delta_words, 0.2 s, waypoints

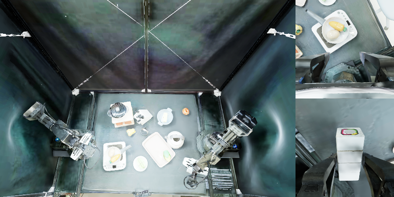R 291 1172 87, 1 100 2, -91 0 42, 38. L -329 1024 159, 33 93 -17, -47 0 -88, 63. Camera 1249, 0 90 44, 100 0 0

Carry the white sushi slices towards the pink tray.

R left 52 up 18 away 25 tipnear 1 ccw 6 tipleft 1 close 5 L down 1 tipaway 0
